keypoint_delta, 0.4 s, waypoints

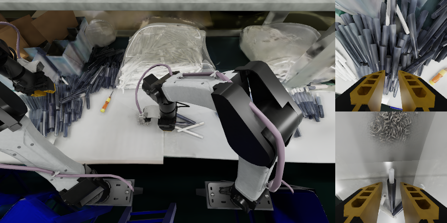R -3 559 251, 1 100 -1, 7 0 100, 33. L -496 474 353, -4 99 15, 94 -2 35, 25. Camera 573, -1 88 48, 100 1 0

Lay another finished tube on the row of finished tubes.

R499500500501501495501501504 L503486496490499505498498508
